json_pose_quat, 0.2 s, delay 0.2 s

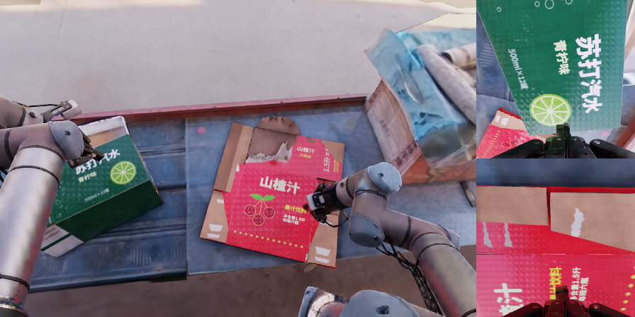R 377 -223 66, 12 41 -91, -95 30 0, 0. L 502 370 268, 7 -47 -88, 97 24 -5, 1. Camera 60 25 995, 48 -4 -87, -8 -100 0
{"right": {"position": [0.377, -0.223, 0.066], "rotation": [0.175, -0.576, 0.788, 0.130], "gripper": 0.000}, "left": {"position": [0.502, 0.370, 0.268], "rotation": [0.178, 0.593, 0.767, -0.172], "gripper": 0.001}}

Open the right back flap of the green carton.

{"right": {"position": [0.385, -0.207, 0.070], "rotation": [0.177, -0.584, 0.779, 0.144]}, "left": {"position": [0.495, 0.385, 0.261], "rotation": [0.172, 0.584, 0.777, -0.161], "gripper": 0.000}}
